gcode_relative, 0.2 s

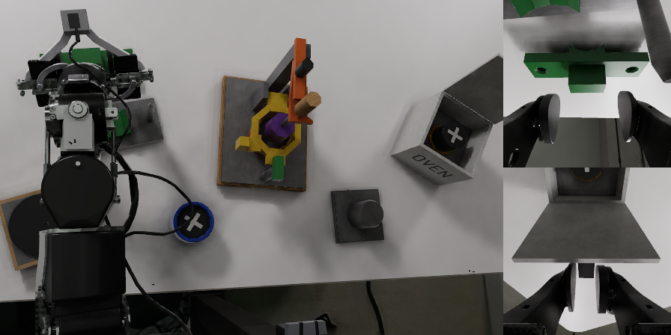R 416 -373 184, 14 -8 -99, 49 87 0, 21. L 416 276 70, 68 12 -72, -16 99 1, 60. Camera 145 200 707, 17 -25 -95, -2 -97 25

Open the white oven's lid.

T1 G91 G1 X-0.3 Y-0.6 Z0.4 A-0.2 B0.1 C0.1 S35.9
T2 G91 G1 X0.0 Y0.0 Z0.0 A0.0 B0.0 C0.0 S59.8
